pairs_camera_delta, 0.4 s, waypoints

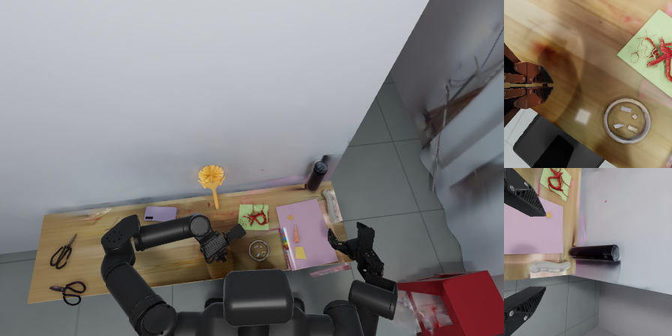R 354 219 1151, -18 -47 87, 98 -19 10, 108. L -131 375 1254, 1 44 90, 61 70 -36, 7. Camera 1353, -1 -44 -90

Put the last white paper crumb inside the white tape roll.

L: position x=+101 y=-17 z=+9 rotation rx=-0.1 ry=+0.0 rz=+0.1 grip=-4
